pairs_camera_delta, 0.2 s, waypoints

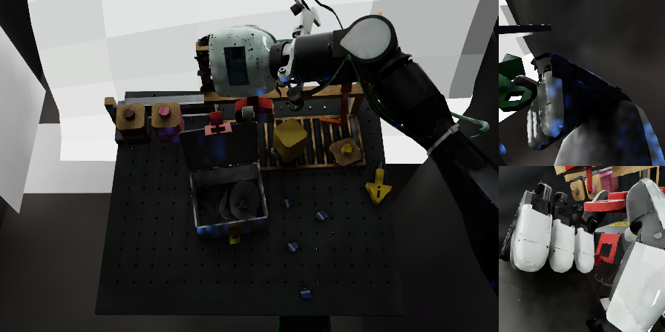R 0 -148 755, -1 40 92, 100 -2 2, 18, tips 52 100 73, 53 57 77, 28 80 14, 41 79 -2, 54 79 -14. L 93 367 849, 7 -91 40, 100 5 -5, 18, tips 39 -95 72, 39 -51 74, 23 -73 15, 37 -72 0, 53 -72 -12. Camera 851, -2 -43 -90

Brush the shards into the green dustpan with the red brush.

R: position x=+63 y=+11 z=-10 rotation rx=-1.3 ry=+1.0 rz=-0.4 grip=-18 | L: position x=+0 y=+1 z=+0 rotation rx=+0.6 ry=+0.2 rz=+0.1 grip=-18 thumb thumb_x=+0 thumb_y=+0 thumb_z=+0 index index_x=+0 index_y=+0 index_z=+0
